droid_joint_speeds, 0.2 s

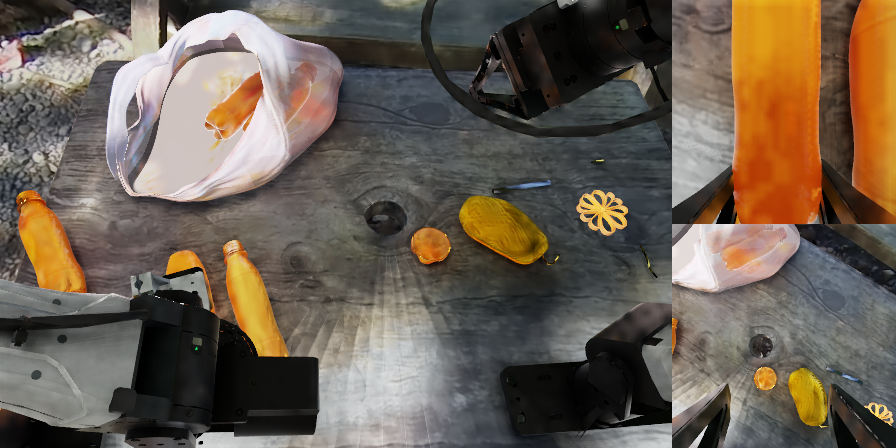R joints 27 62 72 -66 -2 -2, 228 -186 267, 48 28 -83, 50 -87 -1, 65. L joints -92 89 41 -50 -22 -109, 57 114 27, 37 11 -92, 27 -96 -1, 48. Camera -83 -1 550, 51 -7 -86, -7 -100 3

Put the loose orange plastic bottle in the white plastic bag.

[0.00, 0.00, 0.00, 0.00, 0.00, 0.00, 0.32, 0.08, -0.17, 0.04, -0.18, -0.04, 0.17, 0.61]
